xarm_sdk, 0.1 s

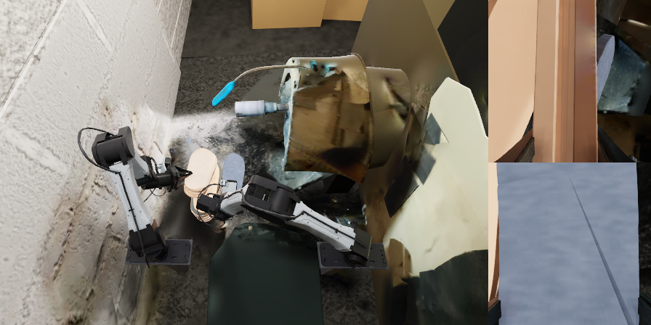R 248 103 185, 57 -5 -82, -8 -100 1, 78. L 336 285 232, 40 -75 -52, 35 -39 85, 36. Camera -163 10 1274, 48 3 -88, 2 -100 -2
right.set_servo_cartesian([248.0, 102.9, 185.3, 179.1, -35.1, -3.9])
right.set_gripper_position(678)
left.set_servo_cartesian([336.2, 285.3, 231.9, 121.4, 6.0, 31.8])
left.set_gripper_position(309)

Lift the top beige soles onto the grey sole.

right.set_servo_cartesian([248.1, 103.1, 185.4, 179.1, -35.1, -3.9])
right.set_gripper_position(436)
left.set_servo_cartesian([379.1, 290.5, 265.0, 120.7, 5.4, 31.6])
left.set_gripper_position(107)
